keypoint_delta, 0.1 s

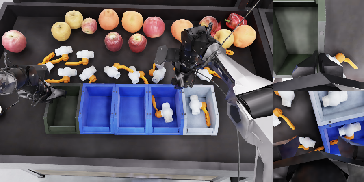R 158 698 442, 1 99 11, -27 10 -96, 86. L -309 768 380, 1 99 15, -100 1 1, 2. Camera 845, 1 88 48, 100 -1 0

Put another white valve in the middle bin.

R537497549541484515451502558 L500504498502500500493500500
